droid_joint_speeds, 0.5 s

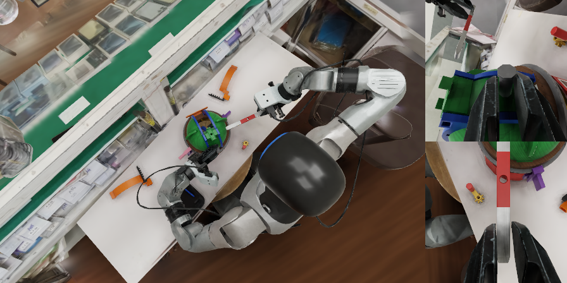R joints -30 -116 28 -41 72 25 40, 188 -144 165, 15 50 -86, 96 -29 0, 12. L joints -22 42 -21 16 7 -74 -45, 204 29 115, -1 -99 -13, -39 12 -91, 11. Camera 82 155 919, 18 -16 -97, -67 -74 0

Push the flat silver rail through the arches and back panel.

[-0.16, 0.51, -0.20, -0.02, -0.17, 0.61, 0.05, 1.00, 0.00, 0.00, 0.00, 0.00, 0.00, 0.00, 0.00, 1.00]
